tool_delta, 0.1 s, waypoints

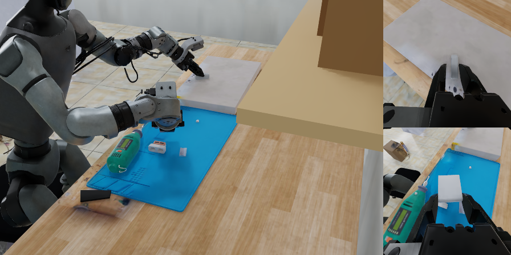R -61 564 963, -6 64 76, 100 2 7, 42. L 32 598 1367, 70 69 18, 26 -2 -96, 24. Camera 648, 0 51 86, 100 0 0

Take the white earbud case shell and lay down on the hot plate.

R500500500500500500489 L488569453466502531505
